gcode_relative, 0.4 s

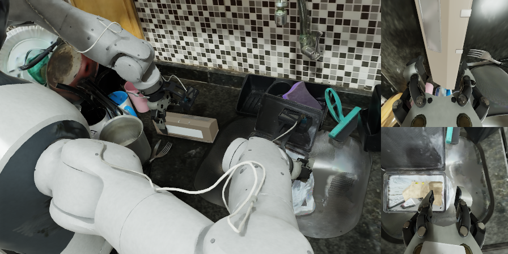R 369 -428 60, 68 -9 -72, -14 -99 0, 51. L 406 -12 40, 10 -10 -99, -99 -15 -9, 79. Camera -140 -598 731, 54 50 -68, 51 -83 -21

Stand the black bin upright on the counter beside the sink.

T1 G91 G1 X6.6 Y-0.1 Z-16.5 A0.0 B0.0 C0.0 S50.2
T2 G91 G1 X-1.3 Y-0.1 Z-0.5 A0.0 B0.0 C0.0 S80.3
